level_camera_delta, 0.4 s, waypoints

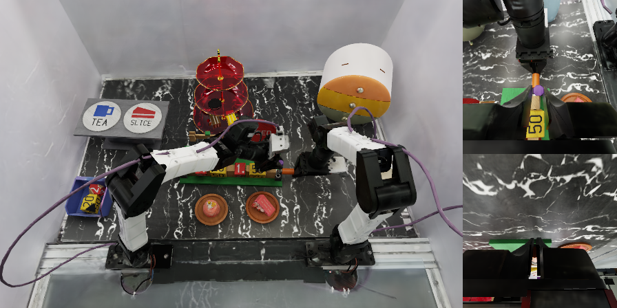R 206 909 452, -12 99 -3, -3 -3 -100, 5. L 135 813 441, 91 42 0, -3 5 -100, 17. Camera 940, -2 86 51, 100 2 0

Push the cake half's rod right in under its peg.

R513513502496500496499 L500500500500500500484
